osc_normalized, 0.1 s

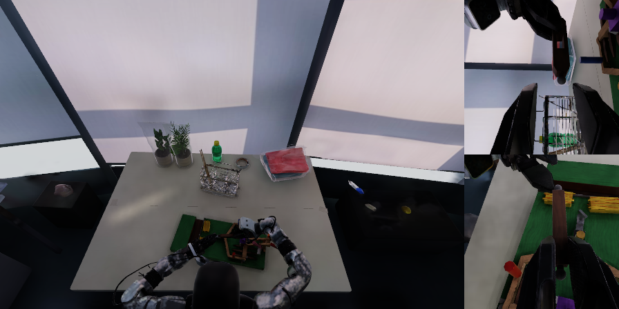R 295 -47 143, -4 87 -49, 100 4 -1, 11. L 280 35 143, 54 -84 1, -2 -2 -100, 30. Camera -104 -17 1073, 69 -1 -73, 2 -100 3

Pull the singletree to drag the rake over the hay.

[0.008, 0.013, 0.000, 0.000, 0.015, -0.001, 1.00, 0.000, 0.000, 0.000, 0.006, -0.008, -0.002, 0.26]
